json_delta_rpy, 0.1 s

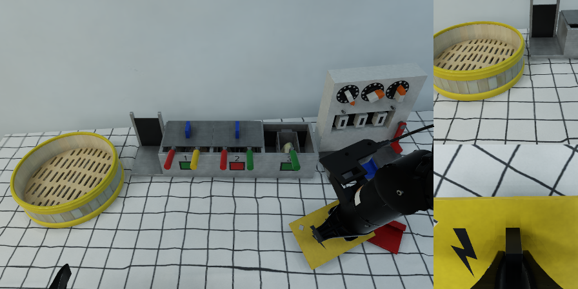R 293 -168 64, 29 11 -95, 42 -91 2, 9. L 178 292 165, 96 -2 -27, -3 -100 -2, 100. Camera 5 20 564, 71 3 -70, -1 -100 -5

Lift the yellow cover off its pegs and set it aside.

{"right": {"position": {"x": -10.6, "y": 7.8, "z": -5.9}, "rotation": {"roll": -2.9, "pitch": 5.8, "yaw": 2.0}, "grip": 0.00}}
